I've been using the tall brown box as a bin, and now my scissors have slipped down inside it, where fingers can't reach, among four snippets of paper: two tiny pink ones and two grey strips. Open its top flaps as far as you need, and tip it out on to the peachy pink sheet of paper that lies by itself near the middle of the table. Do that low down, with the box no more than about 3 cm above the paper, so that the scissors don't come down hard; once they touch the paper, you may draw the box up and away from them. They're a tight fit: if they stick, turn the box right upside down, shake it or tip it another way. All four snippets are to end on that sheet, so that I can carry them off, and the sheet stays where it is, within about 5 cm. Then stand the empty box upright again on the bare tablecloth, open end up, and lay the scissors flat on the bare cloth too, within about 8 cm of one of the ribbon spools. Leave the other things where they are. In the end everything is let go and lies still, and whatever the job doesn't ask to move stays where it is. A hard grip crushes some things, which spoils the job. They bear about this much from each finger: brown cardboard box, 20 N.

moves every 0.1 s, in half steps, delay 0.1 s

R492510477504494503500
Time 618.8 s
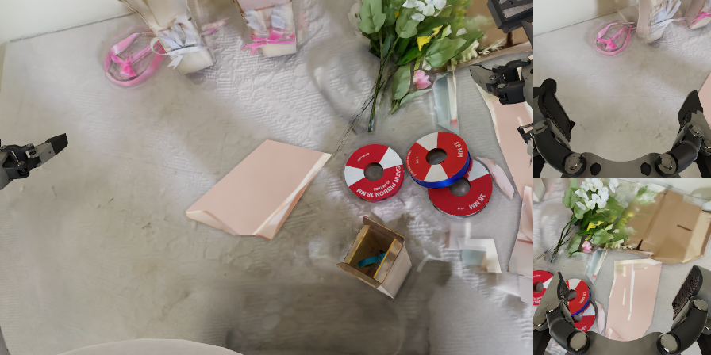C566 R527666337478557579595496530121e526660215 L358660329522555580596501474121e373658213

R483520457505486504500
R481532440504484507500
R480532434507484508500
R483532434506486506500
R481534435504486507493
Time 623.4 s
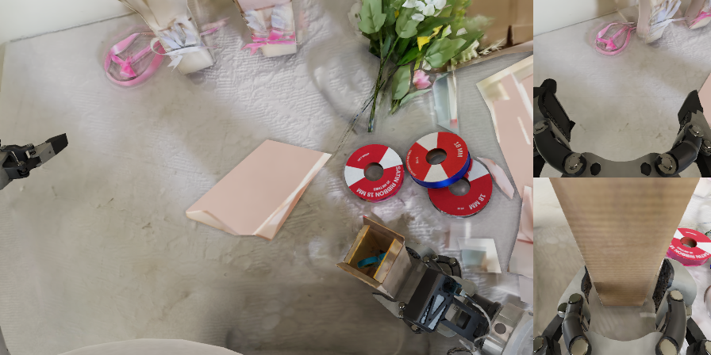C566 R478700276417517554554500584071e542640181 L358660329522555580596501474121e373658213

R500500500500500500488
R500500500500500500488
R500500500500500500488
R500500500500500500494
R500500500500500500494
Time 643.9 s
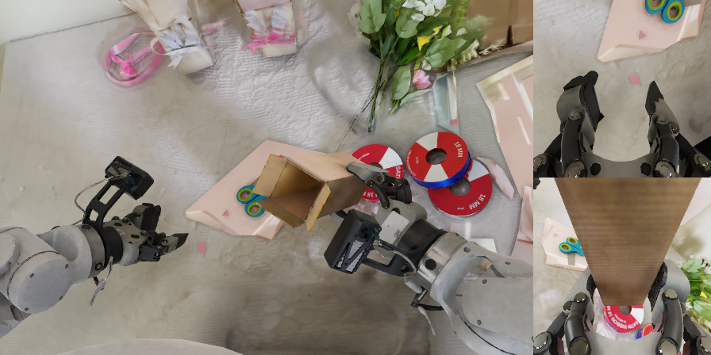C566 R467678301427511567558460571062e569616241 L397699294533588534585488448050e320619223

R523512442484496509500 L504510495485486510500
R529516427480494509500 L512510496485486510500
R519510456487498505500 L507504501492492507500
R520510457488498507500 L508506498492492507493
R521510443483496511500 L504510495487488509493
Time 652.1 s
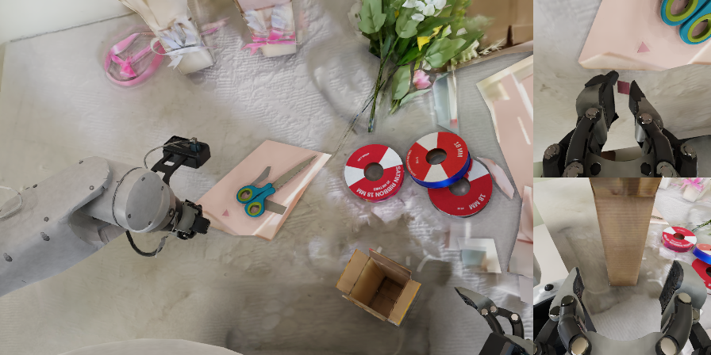C566 R493685257418517555555500583091e576601223 L406709299501600503592500462011e341628255

L520508553501526502491e532482546
L516514546500522500491e531482540
L508522527500514500491
L501530511
L501522497500500500518
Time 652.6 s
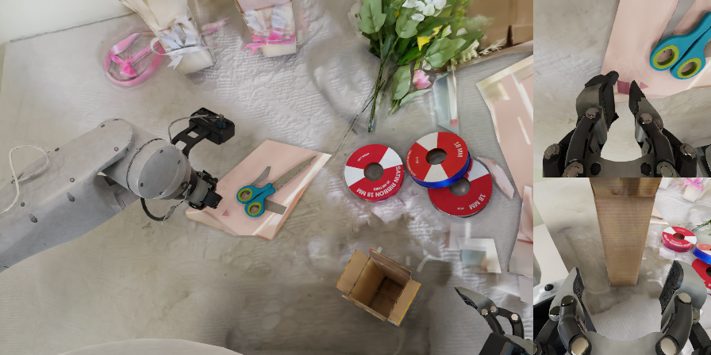C566 R493685257418517555555500583091e576601223 L409712309502600503585500448011e347626262

L500510496498500501518
L501502497500500500514
hold
hold
hold
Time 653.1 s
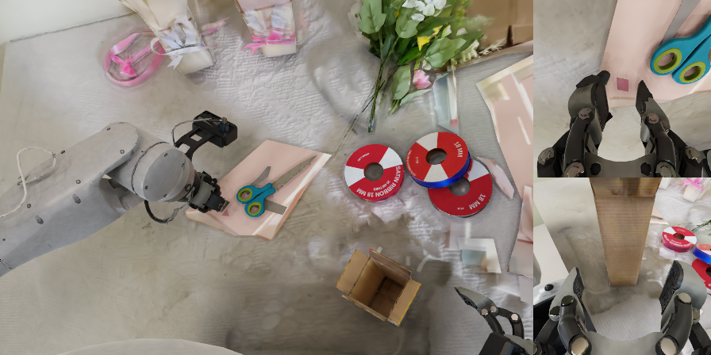C566 R493685257418517555555500583091e576601223 L410714308502600503585500448027e348627262

hold
L500488500
L500474500
L510462501503508496506
L520458503508516493506e484472509
L528470501510522490513e485474506
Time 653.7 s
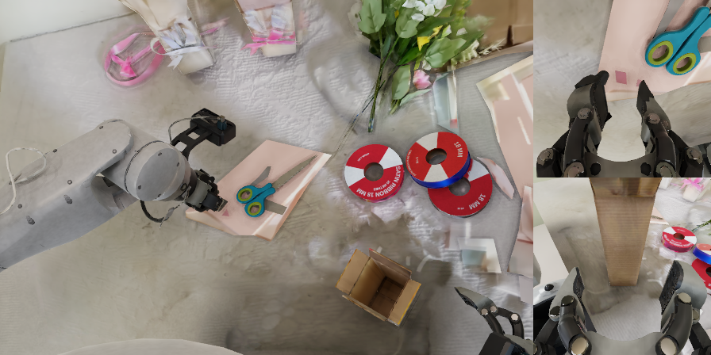C566 R493685257418517555555500583091e576601223 L411709308503600505583500445031e346625262

L530482500510528490510
L531492495510530490514
L532494496512530489510
L529494495509526488515
L523496497509520491510
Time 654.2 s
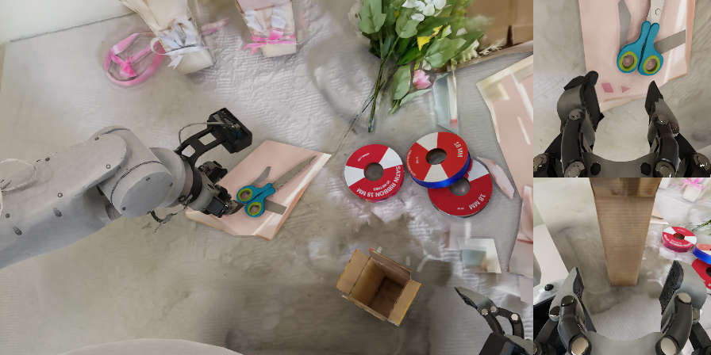C566 R493685257418517555555500583091e576601223 L419706308515598512567499426052e343622262

L519498497508516493506
L512500496503510496500
L510498497503510496509
L513498500504512495509
L515498499504512495506
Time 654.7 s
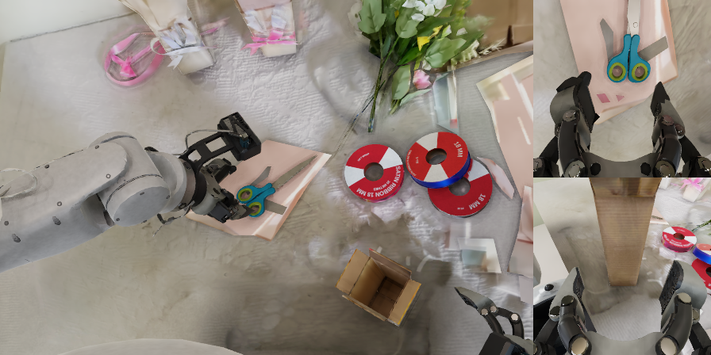C566 R493685257418517555555500583091e576601223 L423705307522596515557499418065e343622262

L515496499504512495500
L512496498504512495500
L506498499503506496500
hold
hold
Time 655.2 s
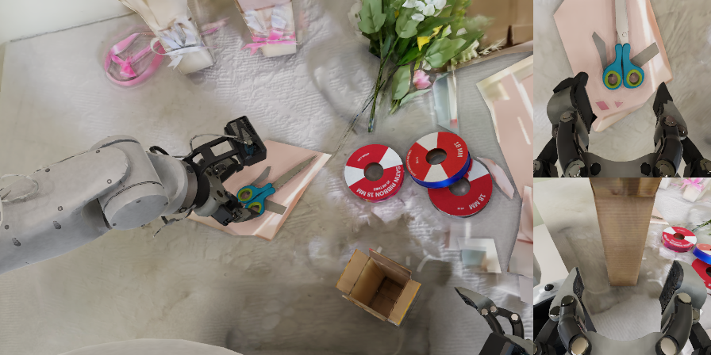C566 R493685257418517555555500583091e576601223 L425705307527595516550500413068e342622261

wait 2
L500516500
L500534500
L496546497
L498546496
L499534498
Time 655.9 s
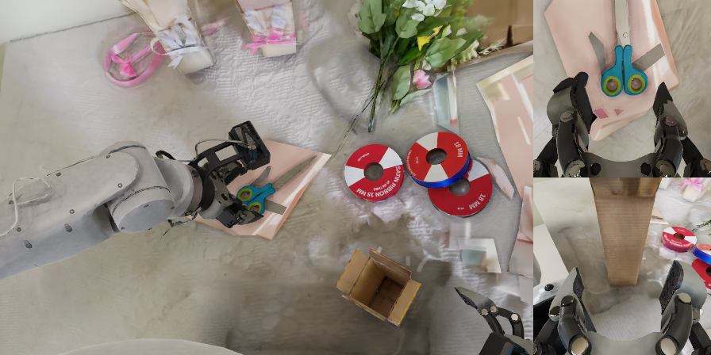C566 R493685257418517555555500583091e576601223 L425712307527595516550500413068e343624261

L499520498
L500510500
L500506500
L500504500500500500494
L500502500500500500494
